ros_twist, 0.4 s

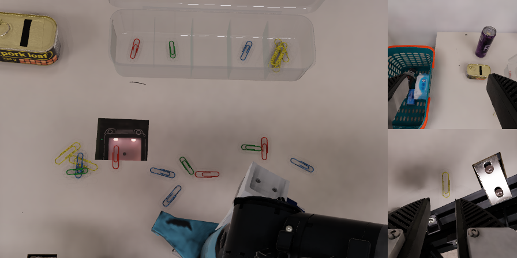R 65 -79 51, 4 7 -100, -46 -88 -8, 28. L 213 290 338, 80 0 -60, 1 -100 2, 94. Camera 7 -11 699, 34 -7 -94, -1 -100 7

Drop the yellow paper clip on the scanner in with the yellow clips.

right_twist: {linear: {x: 0.004, y: 0.002, z: -0.003}, angular: {x: 0.00, y: 0.00, z: 0.00}}
right_gripper: {position: 0.028}
left_twist: {linear: {x: 0.000, y: 0.000, z: 0.000}, angular: {x: 0.00, y: 0.00, z: 0.00}}
left_gripper: {position: 0.094}
